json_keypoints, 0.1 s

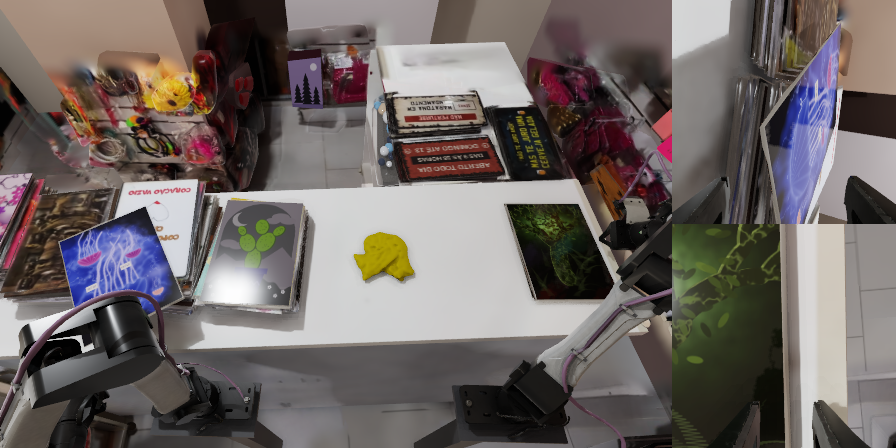R 386 -641 54, 44 6 -89, 0 -100 -7, 23. L 43 520 143, 84 39 -37, 35 13 93, 51. Camera -139 34 872, 57 2 -82, 2 -100 -1
{"right": {"points": [333.1, -648.3, 160.8, 386.4, -619.5, 55.0, 386.4, -662.5, 52.0]}, "left": {"points": [-58.8, 473.2, 187.5, 54.8, 524.7, 176.4, 30.2, 515.7, 110.4]}}

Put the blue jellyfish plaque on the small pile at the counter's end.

{"right": {"points": [332.7, -649.5, 159.2, 386.6, -617.4, 54.7, 387.0, -659.9, 50.6]}, "left": {"points": [-56.9, 469.9, 188.8, 56.0, 523.2, 182.4, 35.5, 512.8, 116.4]}}
